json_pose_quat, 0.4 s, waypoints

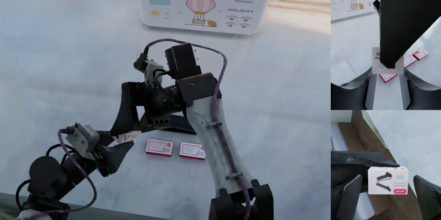R 368 92 182, -13 82 -56, 43 -46 -78, 85. L 350 100 162, 79 -61 -1, -60 -79 15, 36. Camera 47 -45 1033, 41 7 -91, 16 -99 0
{"right": {"position": [0.368, 0.092, 0.182], "rotation": [0.468, -0.852, -0.227, -0.051], "gripper": 0.085}, "left": {"position": [0.350, 0.100, 0.162], "rotation": [0.276, 0.687, -0.176, 0.649], "gripper": 0.036}}

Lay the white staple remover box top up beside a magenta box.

{"right": {"position": [0.368, 0.092, 0.183], "rotation": [0.466, -0.853, -0.227, -0.051], "gripper": 0.044}, "left": {"rotation": [0.275, 0.687, -0.177, 0.649], "gripper": 0.000}}
